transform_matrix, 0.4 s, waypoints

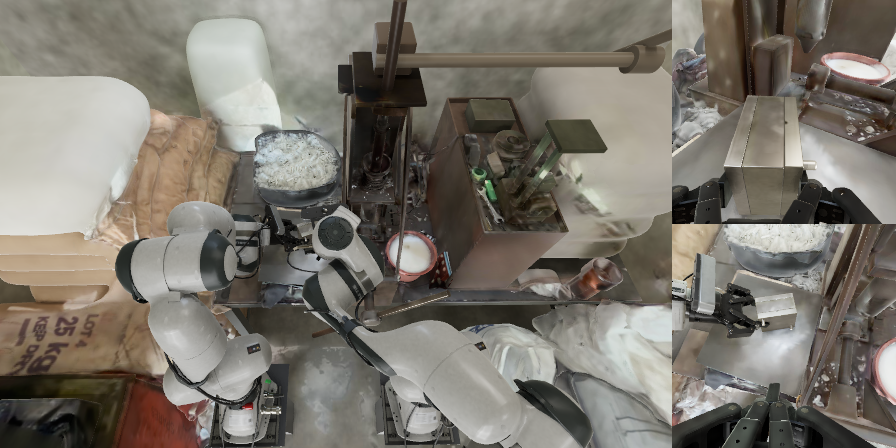R 320 10 375, 41 7 -91, 17 -99 0, 1. L 500 97 149, 28 -81 -52, -93 -37 6, 60. Camera -171 -8 1266, 54 -1 -84, -1 -100 0
right matrix: 0.895 0.170 0.413 0.320 0.154 -0.986 0.070 0.010 0.419 0.001 -0.908 0.375; gripper: 0.001
left matrix: 0.243 -0.927 0.285 0.500 -0.461 -0.368 -0.807 0.097 0.853 0.065 -0.517 0.149; gripper: 0.060

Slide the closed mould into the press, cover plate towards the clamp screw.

right matrix: 0.895 0.168 0.414 0.320 0.153 -0.986 0.069 0.010 0.420 0.001 -0.908 0.375; gripper: 0.000
left matrix: 0.343 -0.922 0.179 0.522 -0.412 -0.319 -0.854 0.031 0.844 0.219 -0.489 0.163; gripper: 0.021
